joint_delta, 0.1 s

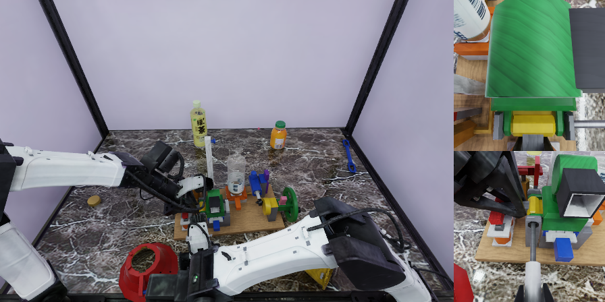R joints 94 133 100 -49 61 78, 134 62 79, 87 9 -48, 12 -99 2, 14. L joints -42 95 57 -22 22 36, 244 96 75, 8 -59 -80, -99 -12 -1, 16. Camera -171 -6 653, 76 1 -65, 0 -100 -1

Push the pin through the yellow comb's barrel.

R497503502505502501486 L500500500500500500484
